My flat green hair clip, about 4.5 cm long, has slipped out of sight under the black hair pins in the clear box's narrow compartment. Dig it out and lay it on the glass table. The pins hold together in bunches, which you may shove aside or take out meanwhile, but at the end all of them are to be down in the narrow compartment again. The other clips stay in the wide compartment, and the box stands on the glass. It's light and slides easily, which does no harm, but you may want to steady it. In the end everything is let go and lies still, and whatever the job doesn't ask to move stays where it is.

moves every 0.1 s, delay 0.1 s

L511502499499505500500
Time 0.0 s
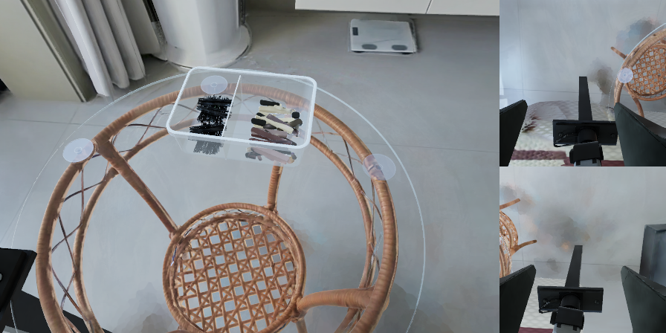C556 R611531335504588548600500492087 L393534357506589545600498492087

L523504499499510500500
L535507498498516501500
L541508497497519501500
L534505498498516501500
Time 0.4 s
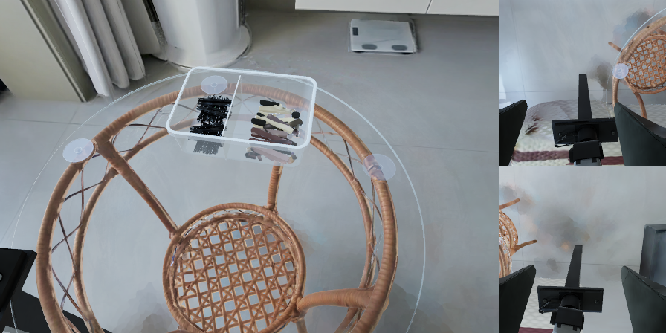C556 R611531335504588548600500492087 L401535356510590542598498481087

L533507498498516501500
L536509498498518501500
L532508498498516501500
L534509499498517502493
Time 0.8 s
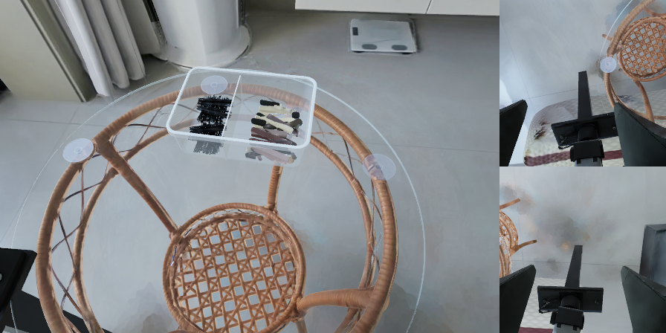C556 R611531335504588548600500492087 L411537355516591538594497466087

L538509499498519502493
L534508500499517501495
L534508500499517501492
L537508499500519501493
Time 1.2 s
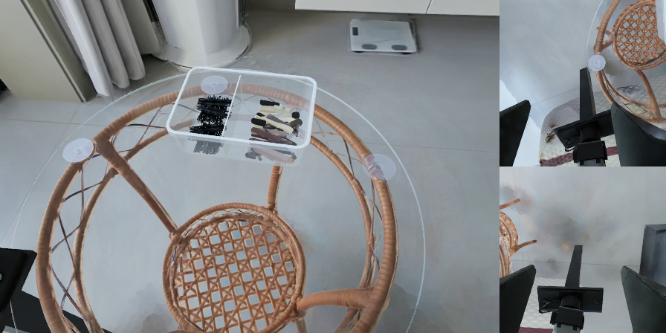C556 R611531335504588548600500492087 L424540354521593531586498448079

L534507499500518501500
L536508500500518501492
L538508500500519501492
L535505500501518500500
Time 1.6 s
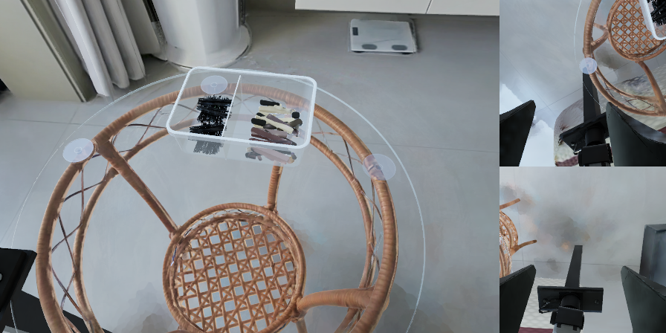C556 R611531335504588548600500492087 L433544353523594525577498436071

L537505501501518500493
L540504501502520499493
L537503501502518498500
L538506500501519499493
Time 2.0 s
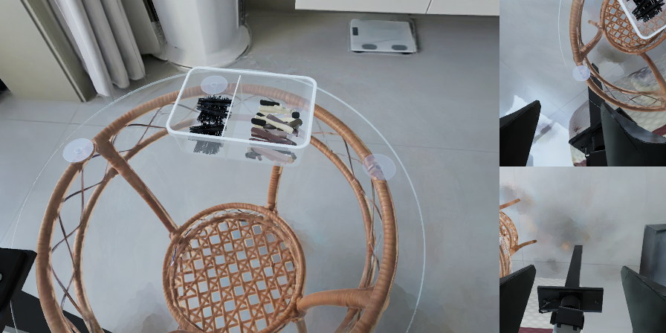C556 R611531335504588548600500492087 L446549352524595517562499421060

L540507499501520499493
L537505499501519498500
L538509499501520498493
L540510500501521498493
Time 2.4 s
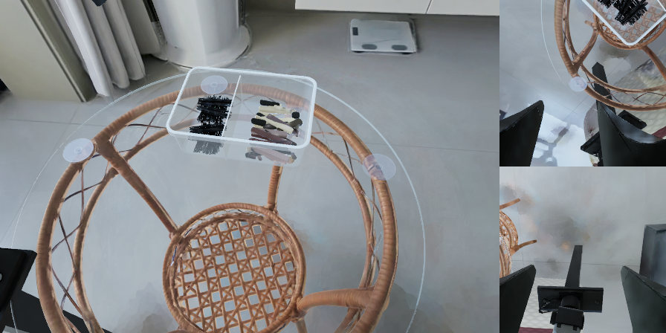C556 R611531335504588548600500492087 L456554351524596511547498412052

L537508499501519498495
L537513498501520498500
L538515499501521498500
L534512498501519498500
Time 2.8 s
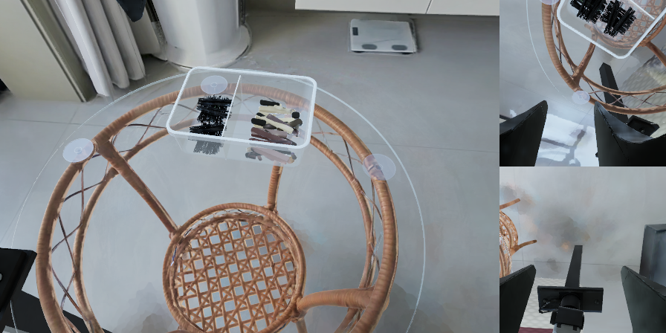C556 R611531335504588548600500492087 L466560351524597506530499405046

L533517498501520499500
L533521498501521498500
L530518499501519498500
L526524497500521499500
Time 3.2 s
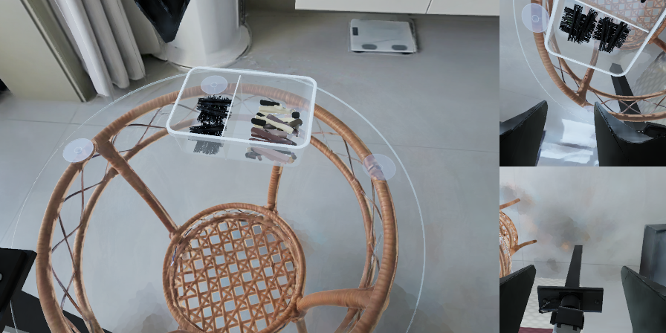C556 R611531335504588548600500492087 L475567350522597502513499401046

L523526498500521499500
L520525497500520499500
L513528494499516500500
L509527494498512500500
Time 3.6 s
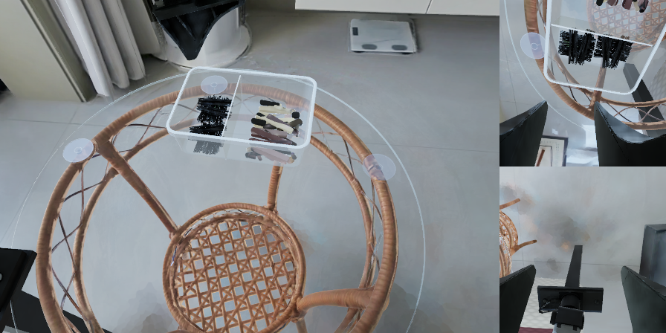C556 R611531335504588548600500492087 L481575350522597500496501400046

L505524494498509500500
L505519494498508500500
L505516493497507500500
L506514494498506499500
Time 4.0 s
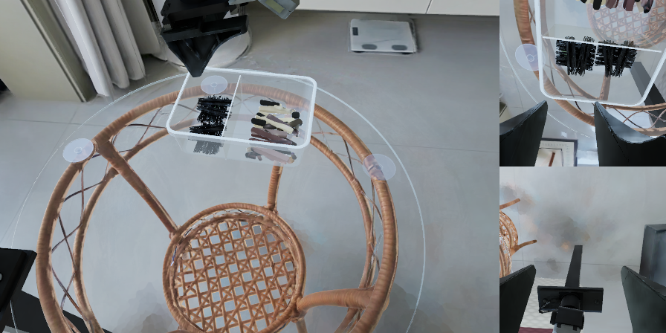C556 R611531335504588548600500492087 L481581350521598498489501401046

L506515494498506499500
L505515493497506500500
L505513493497506500500
L506512494498505499500
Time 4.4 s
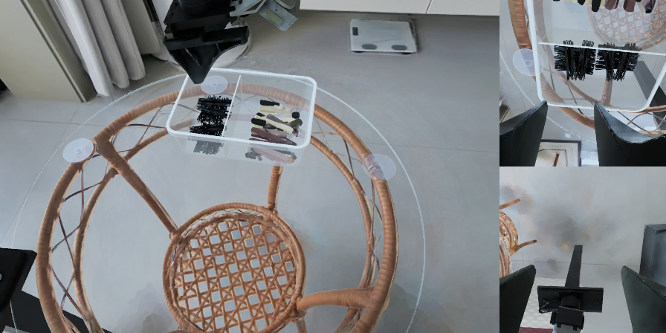C556 R611531335504588548600500492087 L481584350521598498486501401046

L505510494498504499500
L504507493497504499500
L505505494497504499500
L505504494498503499500
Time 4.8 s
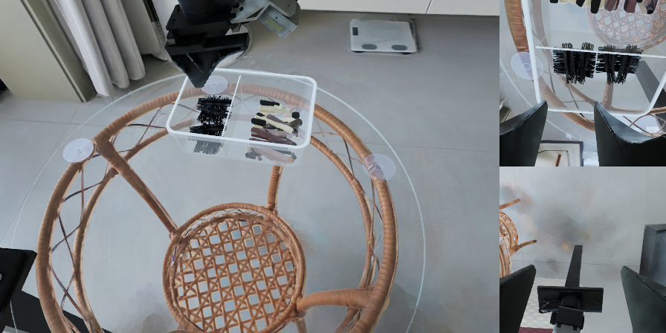C556 R611531335504588548600500492087 L481586350521598498485501401046

L504504495498503499500
L503503496
L501502498
hold
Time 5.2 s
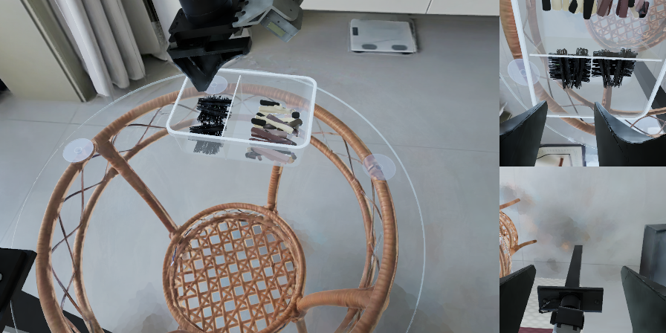C556 R611531335504588548600500492087 L483587349522598495482499402046

hold
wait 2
L499509503
L498519506
L496525504
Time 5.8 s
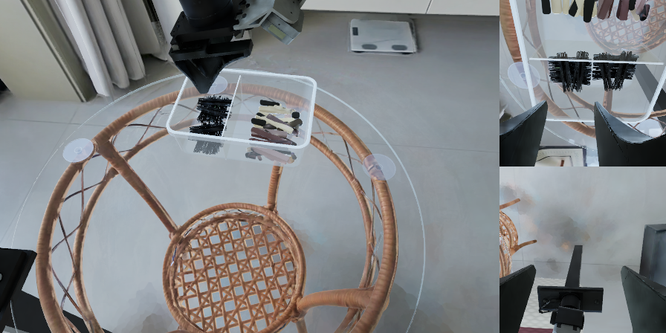C556 R611531335504588548600500492087 L483588349523597495481499402046

L495525502
L495520502
L497514502
L497508503
